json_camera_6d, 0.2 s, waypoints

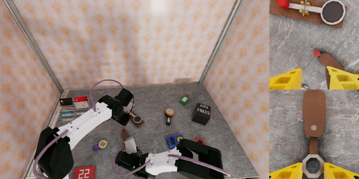R -27 349 756, -23 1 97, 94 -26 22, 26. L -66 166 748, 9 43 90, 83 46 -30, 29. Camera 800, -1 -69 -72
{"right": {"position": [-0.027, 0.349, 0.756], "rotation": [-0.253, -0.966, -0.047, 0.940, -0.257, 0.223], "gripper": 0.026}, "left": {"position": [-0.066, 0.166, 0.748], "rotation": [0.543, -0.779, 0.314, 0.835, 0.461, -0.300], "gripper": 0.029}}

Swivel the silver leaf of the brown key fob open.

{"right": {"position": [-0.026, 0.349, 0.753], "rotation": [-0.259, -0.965, -0.033, 0.940, -0.260, 0.221], "gripper": 0.015}, "left": {"position": [-0.075, 0.198, 0.766], "rotation": [0.487, -0.694, 0.529, 0.873, 0.370, -0.318], "gripper": 0.030}}
